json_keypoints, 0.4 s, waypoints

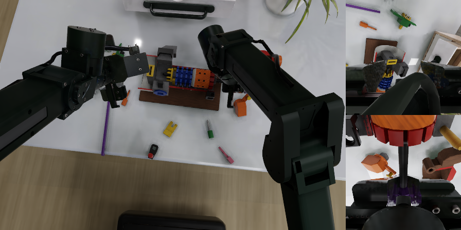R 485 -161 98, 11 -46 -88, 99 -5 16, 12. L 461 171 212, 55 -10 -83, 82 25 51, 69. Camera 207 12 773, 24 2 -97, 7 -100 0
{"right": {"points": [471.0, -106.7, 204.1, 469.1, -160.5, 95.7, 500.5, -162.3, 100.7]}, "left": {"points": [395.2, 182.9, 311.3, 497.5, 181.6, 234.4, 424.2, 159.5, 188.8]}}

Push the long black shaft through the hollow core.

{"right": {"points": [471.5, -92.6, 204.0, 475.2, -145.2, 95.8, 494.9, -146.3, 98.9]}, "left": {"points": [395.0, 183.0, 311.2, 497.7, 181.6, 234.6, 423.8, 159.6, 188.6]}}
